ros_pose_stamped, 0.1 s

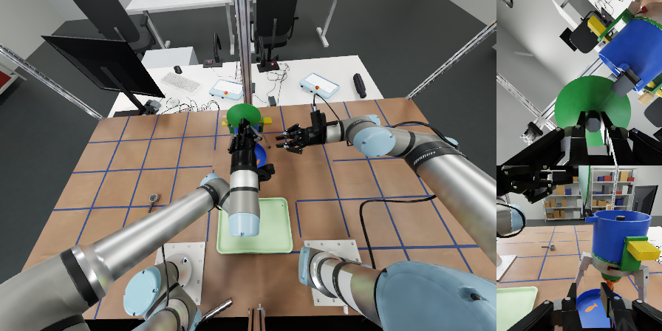R 512 -128 309, 7 94 -34, 100 -8 0, 32. L 492 7 451, 100 -2 1, 2 71 -70, 21. Camera 182 -19 813, 41 4 -91, -2 -100 -5
right_pose: {position: {x: 0.5121, y: -0.1279, z: 0.3087}, orientation: {x: -0.601, y: -0.557, z: -0.422, w: 0.389}}
right_gripper: {position: 0.0322}
left_pose: {position: {x: 0.4919, y: 0.0066, z: 0.4505}, orientation: {x: -0.262, y: 0.653, z: -0.276, w: 0.654}}
left_gripper: {position: 0.0206}

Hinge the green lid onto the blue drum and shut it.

right_pose: {position: {x: 0.5119, y: -0.1278, z: 0.3085}, orientation: {x: -0.600, y: -0.557, z: -0.422, w: 0.389}}
right_gripper: {position: 0.0315}
left_pose: {position: {x: 0.4919, y: 0.0066, z: 0.4412}, orientation: {x: -0.262, y: 0.653, z: -0.277, w: 0.655}}
left_gripper: {position: 0.0000}
